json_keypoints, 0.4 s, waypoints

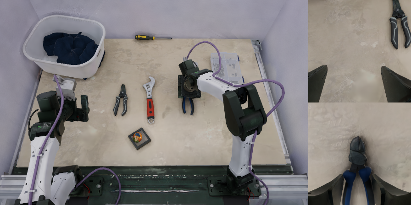R 404 -151 24, 44 -1 -90, 1 -100 1, 46. L 273 311 148, 80 -12 -59, -15 -99 0, 87. Camera -162 15 962, 49 -1 -87, -1 -100 1
{"right": {"points": [350.8, -150.3, 131.6, 403.2, -118.1, 23.5, 403.9, -183.7, 24.2]}, "left": {"points": [177.2, 325.7, 218.3, 264.9, 257.7, 147.9, 281.4, 363.7, 147.8]}}

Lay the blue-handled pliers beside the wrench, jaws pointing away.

{"right": {"points": [354.7, -142.2, 131.8, 412.5, -133.5, 26.5, 412.2, -154.1, 26.7]}, "left": {"points": [177.4, 325.5, 218.3, 264.9, 257.2, 147.9, 281.6, 363.6, 147.7]}}
